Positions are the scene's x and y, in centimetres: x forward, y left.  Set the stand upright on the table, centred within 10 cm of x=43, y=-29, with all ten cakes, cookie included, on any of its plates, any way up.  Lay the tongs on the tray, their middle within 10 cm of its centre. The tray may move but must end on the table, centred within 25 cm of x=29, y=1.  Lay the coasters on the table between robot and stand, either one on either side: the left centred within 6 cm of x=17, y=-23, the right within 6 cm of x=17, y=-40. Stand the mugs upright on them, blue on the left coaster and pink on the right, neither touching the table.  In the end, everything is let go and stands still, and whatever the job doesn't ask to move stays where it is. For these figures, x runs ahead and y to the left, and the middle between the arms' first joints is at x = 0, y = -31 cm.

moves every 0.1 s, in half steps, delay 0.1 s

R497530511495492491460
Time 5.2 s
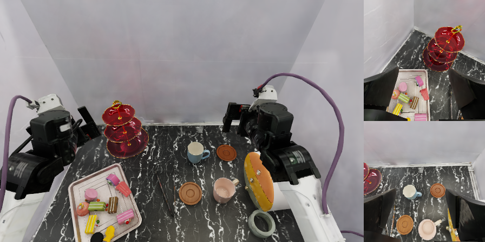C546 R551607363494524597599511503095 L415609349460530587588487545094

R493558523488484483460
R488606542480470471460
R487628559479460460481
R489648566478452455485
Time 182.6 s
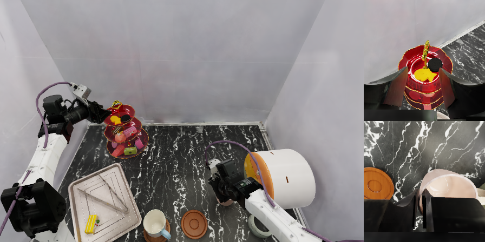C546 R539690331477586546587497549007 L418633403557514581582500442057

R502466506
R499474509
R496472514509500501494
R493470517509500503494
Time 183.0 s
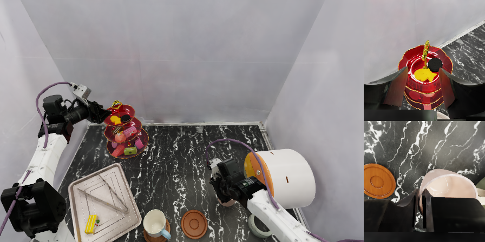C546 R540689329478587544587497549007 L418633403557514581582500442057

R493472519509500503494
R496478514509500501494
R499488509
R501498504
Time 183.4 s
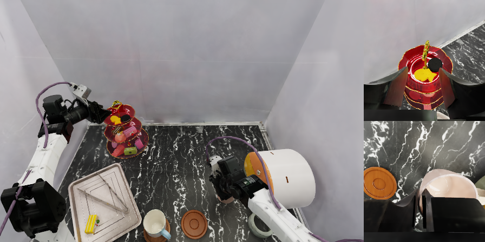C546 R539686331477585547587497549007 L418633403557514581582500442057

R501502504
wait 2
R501502504
R501502504
hold
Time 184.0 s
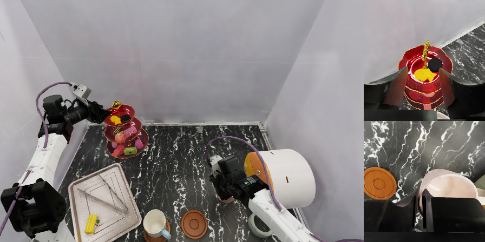C546 R539686331477585547587496549007 L418633403557514581582500442057

hold
hold
hold
hold
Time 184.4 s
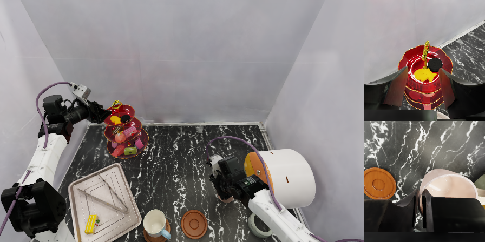C546 R539685332477585548587496549007 L418633403557514581582500442057

hold
hold
hold
R480502483
R460502466
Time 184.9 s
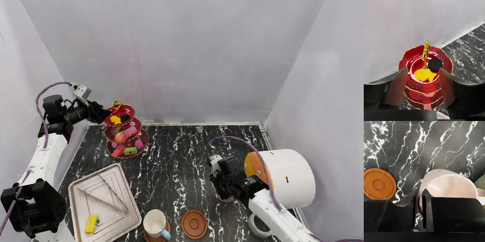C546 R539685332478585548587495549007 L418633403557514581582500442057

R425500440
R406498420
R398496408497508503494
R401496405497514503494
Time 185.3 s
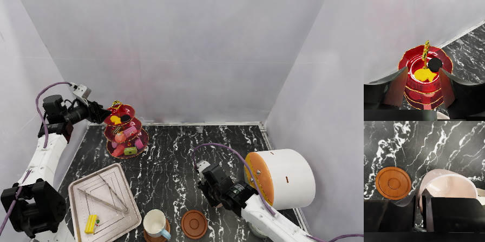C546 R522685321473584547583496556007 L418633403557514581582500442057

R412496412496520501494
R414496420497522497494
R438514442497522497494
R460530458498522494494
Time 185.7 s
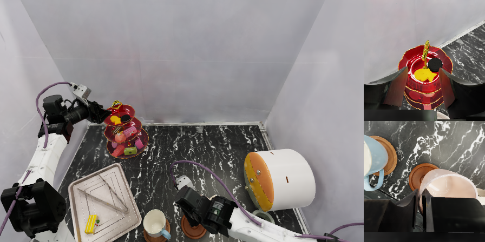C546 R504685306471584545582498557007 L418633403557514581582500442057

R495540483500520494494
R509540501503518495494
R515530508503514495494
R518524505503510495494
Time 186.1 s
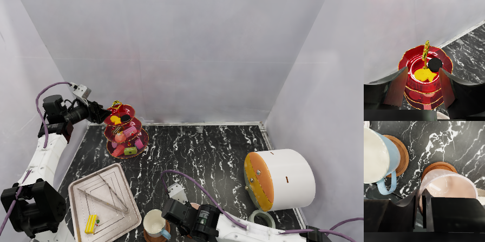C546 R501690304473585546585499552007 L418633403557514581582500442057

R518516503502508493494
R520514502502508493494
R521514502501506491494
R523516501501506491494
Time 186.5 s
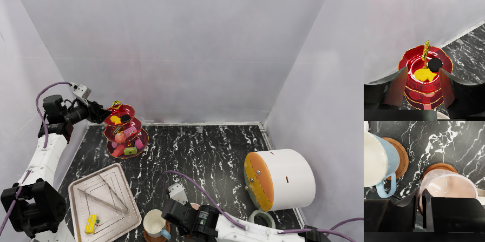C546 R501690304473584547586499551007 L418633403557514581582500442057

R521514500500504492494
R516510499500504494494
R510504499
R508502498
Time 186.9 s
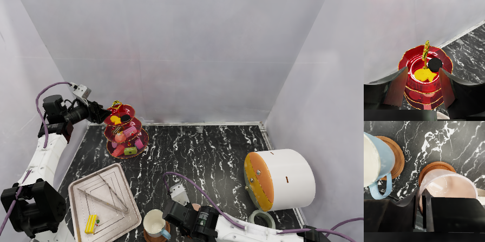C546 R502691305476584548587497549007 L418633403557514581582500442057

R508502498
R507502496
R505502496
R503502497
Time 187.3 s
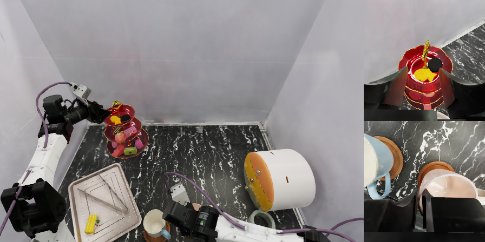C546 R503691305477584548587496548007 L418633403557514581582500442057

hold
hold
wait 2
R492510502501498504494
R485522507502498506494
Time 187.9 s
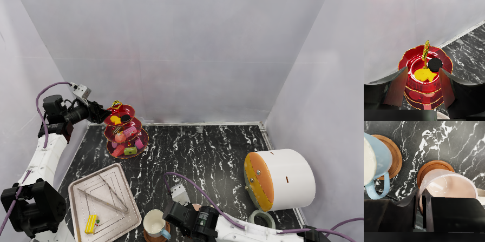C546 R504692304477585548587496548007 L418633403557514581582500442057

R487530504502498506494
R483528505502498506494
R485516505
R489506504501498504494
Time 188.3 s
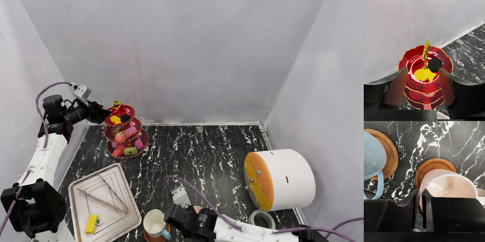C546 R505697304479585547587495548007 L418633403557514581582500442057

R489498504501498504526
R490498501501498504526
R490498501501498504523
R487500500
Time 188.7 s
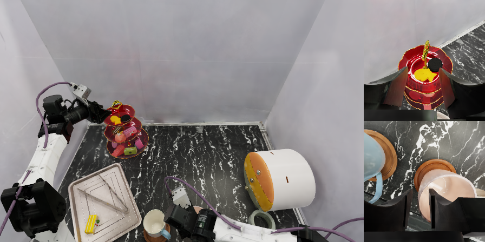C546 R505697304479585549588494548032 L418633403557514581582500442057

R489500499
R489500499
R489500499
R492502496
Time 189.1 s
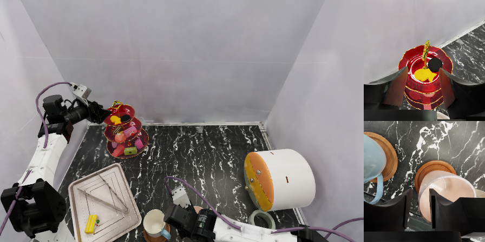C546 R504697305478584549588495548032 L418633403557514581582500442057

R494502495
R497502497
R499504496
R499504496
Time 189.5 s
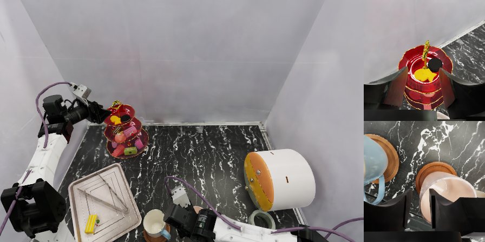C546 R504696305477584549588495548032 L418633403557514581582500442057

R498502494
R499502496
hold
hold
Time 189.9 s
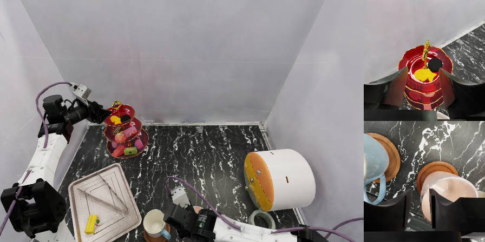C546 R503697305477584548587496549032 L418633403557514581582500442057

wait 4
R503468497506496505500 L513506523502498499500
R505438496512494511500 L526512544502496499500
R506394494520488519500 L538524561
R508360493529486527500 L548530573501496497500
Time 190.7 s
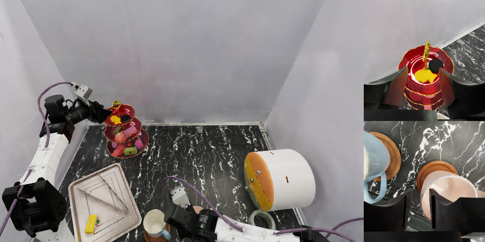C546 R504692304473582549586498551032 L420635407557515581582500443057

R535354525536484529540 L545524570
R564364558538486528540 L537510566504494499500
R591390585538488522540 L527496552504494499500
R596414592535484518523 L522490543504496499500
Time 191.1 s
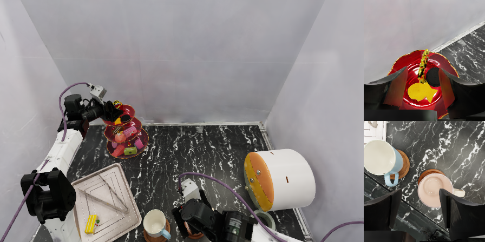C546 R511669310456566561583504555074 L428642416557516580582498442057

R576438577529476514519 L510486526506498500460
R559444568527472513508 L500486513506500500460
R541444558526468515500 L496492508504498501460
R533442553526466517500 L495490506504498501482
